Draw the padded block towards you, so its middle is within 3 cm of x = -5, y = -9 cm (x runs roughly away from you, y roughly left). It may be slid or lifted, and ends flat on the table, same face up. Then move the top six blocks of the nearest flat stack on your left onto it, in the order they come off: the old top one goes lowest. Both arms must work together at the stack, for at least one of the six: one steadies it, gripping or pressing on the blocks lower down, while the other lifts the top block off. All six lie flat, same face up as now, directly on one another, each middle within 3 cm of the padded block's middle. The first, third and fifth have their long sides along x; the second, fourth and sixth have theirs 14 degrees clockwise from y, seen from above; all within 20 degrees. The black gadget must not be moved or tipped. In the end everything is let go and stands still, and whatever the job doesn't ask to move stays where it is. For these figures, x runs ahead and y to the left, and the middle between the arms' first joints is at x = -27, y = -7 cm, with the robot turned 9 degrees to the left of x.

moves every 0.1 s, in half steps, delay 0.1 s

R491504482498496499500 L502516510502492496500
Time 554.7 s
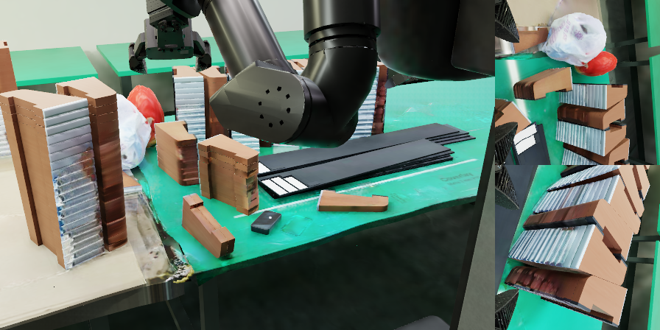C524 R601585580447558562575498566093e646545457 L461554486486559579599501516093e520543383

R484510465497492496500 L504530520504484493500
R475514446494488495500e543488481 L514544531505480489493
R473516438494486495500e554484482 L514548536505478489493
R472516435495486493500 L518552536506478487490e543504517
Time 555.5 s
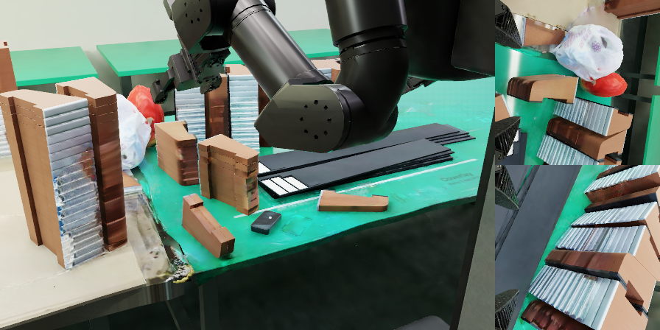C524 R591591558443566549564498577093e657542449 L466572496469561573587489547079e531545391

R473518433495484493495 L543534512477484482500
R468518433495486493495 L539516510478488487500
R468518433495486493500 L535514502473490487500
R469514436496486494500 L533512501475486488500
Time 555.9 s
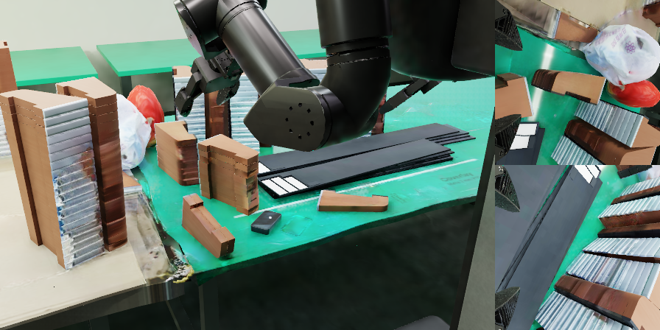C524 R586594547442571541557498582088e662539448 L475577497470574560582488556077e528547399

R484508461497492496500e521490499 L519510498480494490500
R483510458497492496500e521490502 L526512497475496488500e450502542
R478512449496488494500 L534516499470498483500e364482482
R469518431495484493500 L541520498464496482500e248428437
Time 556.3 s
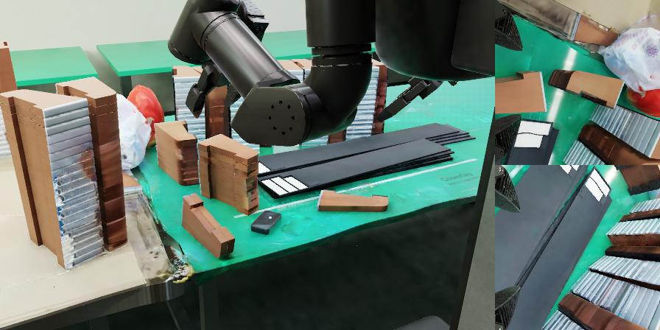C524 R582597536442574535550499587088e665537447 L481577499474584547576488564077e513544405

R469516436496486494500 L546534483458498486500e210372456
R470518434496486494500 L551538474455498487500e238344512
R470518434496486494500 L545544462450496489500e294346557
R472518435496486494500 L529544459451494491500e358368584
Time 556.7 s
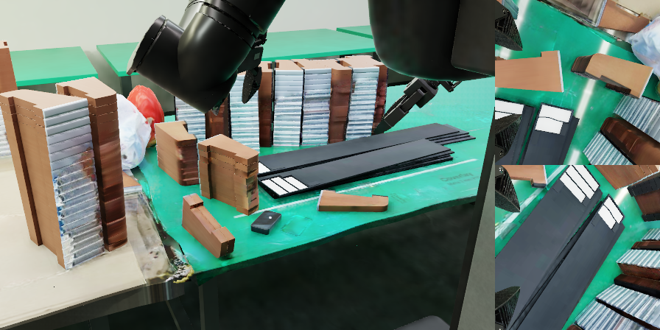C524 R577600525443577528543498590088e667536446 L491579500484593532575490566077e480531402

R470520434496486494500 L508528470468496498500e422412560
R472520435497486492500 L491512487487500505500
R469520436497486492495 L495504496
R467520439496486494495
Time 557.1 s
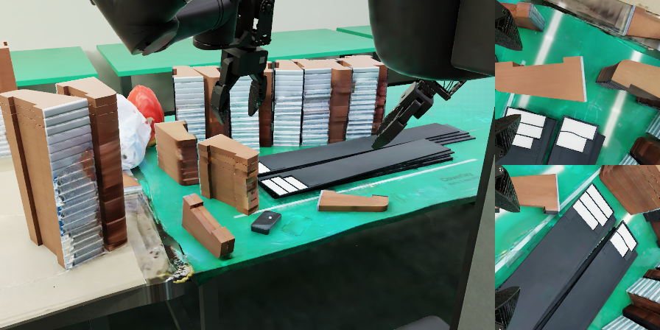C524 R571605511446581520533498594087e667536447 L494584496486598514574501568077e464515412

R467522439496486494500 Le481472506
R473524442497486492500 Le478468509
R483514463500490496500 L496498498
R484512470499492497500
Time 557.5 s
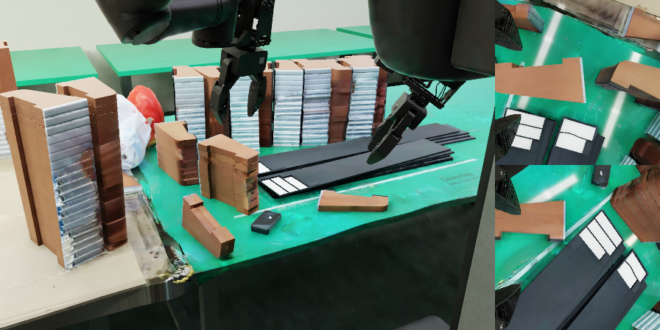C524 R566609500447584514525499597083e666537448 L493584496485598514574502568077e462513413

R486516469500494496500
R484516463498492495500 Le485472508
R488510474499494497500 Le482468509
R488508483501496498500 L494500499
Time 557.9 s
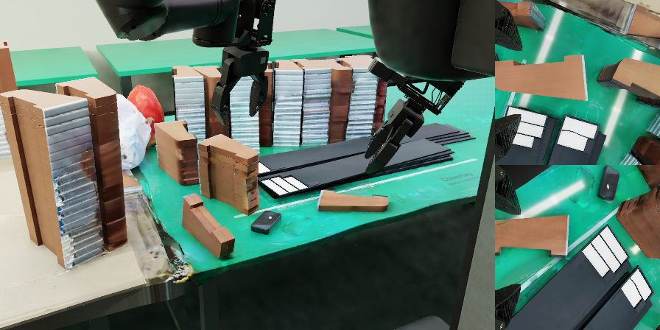C524 R564611494449586511520499598083e665538449 L493583496485598515574501568077e461511413

R490508484499496497500
R491506482
R492504489
R495506488500498500500 Le488474507
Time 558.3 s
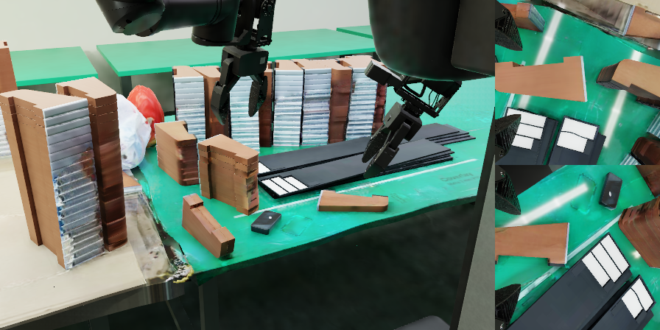C524 R563613492450586510519499598083e664539450 L493584496485598514574501568077e460509414

R494506486501496498500 Le487472509
R495506488 L496498498
R494504490498498499500
R496504494
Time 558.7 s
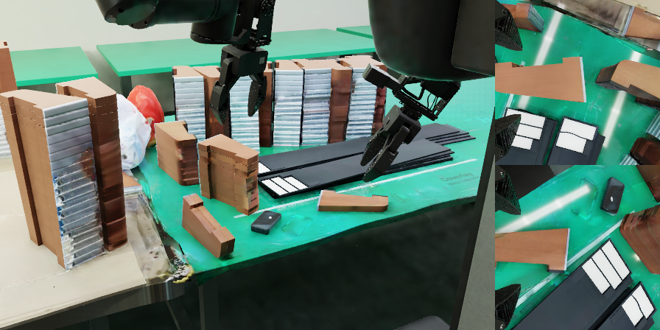C524 R562614489451587509517499599083e663539450 L493584496485598515574501568077e458507415

R497502496
Le493486505
Le494488504
hold
